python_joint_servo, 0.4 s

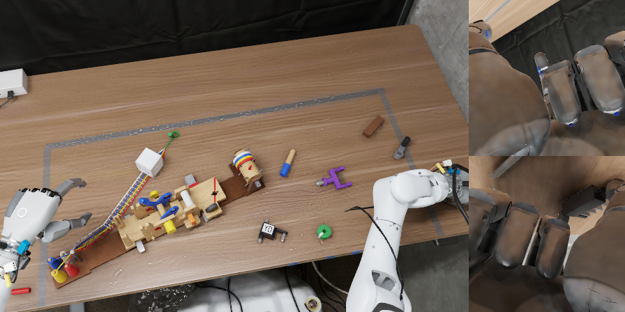R joints -39 8 32 -86 -77 -61 6, 437 -624 10, 30 -18 -94, 50 87 0, 49, tips -67 -133 234, -64 -195 235, -30 -145 134, -9 -147 131, 10 -153 122. L joints 79 47 -28 -93 37 -50 3, 469 341 225, 45 -43 -78, 86 -3 51, 57, tips -68 135 226, -67 204 227, -30 153 127, -9 155 123, 10 161 115. Camera 47 80 1131, 46 -9 -88, -19 -98 0
right.servo_j([-0.681, 0.141, 0.564, -1.502, -1.350, -1.069, 0.102])
right.gripper.move(0.049)
right.move_thumb(-0.067, -0.133, 0.234)
right.move_index(-0.064, -0.195, 0.235)
right.move_middle(-0.030, -0.145, 0.134)
right.move_ring(-0.009, -0.147, 0.131)
right.move_little(0.010, -0.153, 0.122)
left.servo_j([1.378, 0.815, -0.484, -1.631, 0.642, -0.878, 0.054])
left.gripper.move(0.057)
left.move_thumb(-0.068, 0.135, 0.226)
left.move_index(-0.067, 0.204, 0.227)
left.move_middle(-0.030, 0.153, 0.127)
left.move_ring(-0.009, 0.155, 0.123)
left.move_little(0.010, 0.161, 0.115)

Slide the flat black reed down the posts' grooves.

right.servo_j([-0.689, 0.136, 0.544, -1.537, -1.390, -1.095, 0.161])
right.gripper.move(0.002)
right.move_ring(-0.009, -0.147, 0.130)
left.servo_j([1.370, 0.819, -0.465, -1.639, 0.612, -0.881, 0.046])
left.gripper.move(0.060)
left.move_index(-0.066, 0.203, 0.227)
